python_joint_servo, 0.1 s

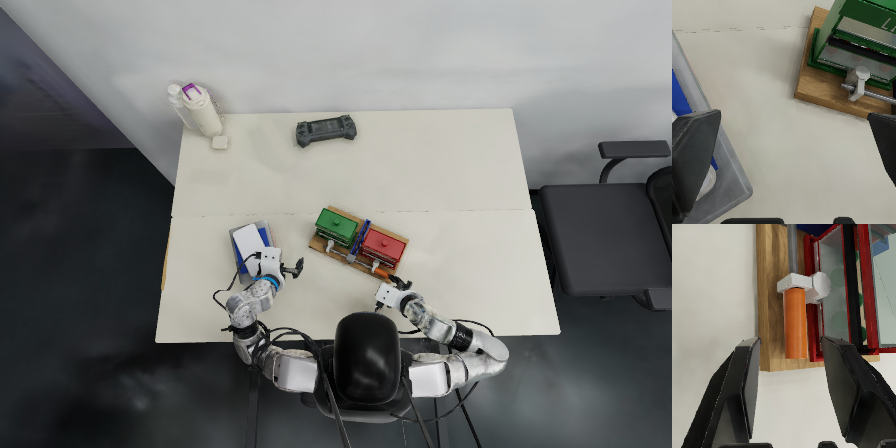R joints -26 -64 36 -53 31 56 -4, 240 -87 67, 63 38 -68, 78 -36 52, 33. L joints -23 42 36 -27 -95 91 36, 289 199 129, 74 -25 -63, -18 -97 17, 80. Camera 36 51 1104, 34 2 -94, 3 -100 -1
right.servo_j([-0.451, -1.116, 0.630, -0.918, 0.537, 0.984, -0.076])
right.gripper.move(0.033)
left.servo_j([-0.396, 0.730, 0.637, -0.468, -1.663, 1.594, 0.627])
left.gripper.move(0.080)

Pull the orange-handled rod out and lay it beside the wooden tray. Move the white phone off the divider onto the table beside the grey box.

right.servo_j([-0.540, -1.112, 0.711, -0.932, 0.542, 1.069, -0.122])
right.gripper.move(0.032)
left.servo_j([-0.355, 0.892, 0.539, -0.368, -1.901, 1.382, 0.910])
